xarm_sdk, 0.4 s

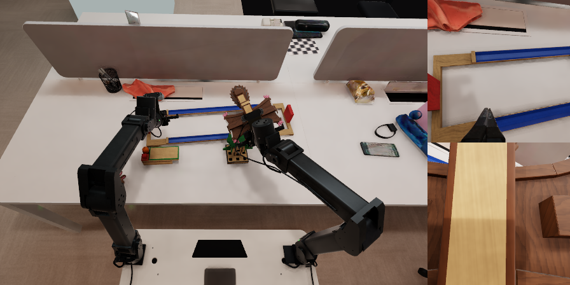R 404 -134 217, 81 4 -58, 27 -91 32, 31. L 502 233 162, 70 -16 -70, -2 -98 20, 0. Camera -93 41 915, 53 -2 -85, 0 -100 2
right.set_servo_cartesian([404.1, -133.5, 216.6, 151.4, -48.4, 38.6])
right.set_gripper_position(303)
left.set_servo_cartesian([502.0, 233.0, 161.9, 164.1, -43.6, 9.9])
left.set_gripper_position(0)

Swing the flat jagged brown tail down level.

right.set_servo_cartesian([408.6, -169.3, 208.6, 156.8, -46.0, 24.9])
right.set_gripper_position(0)
left.set_servo_cartesian([510.1, 276.6, 145.6, 170.3, -49.6, 8.9])
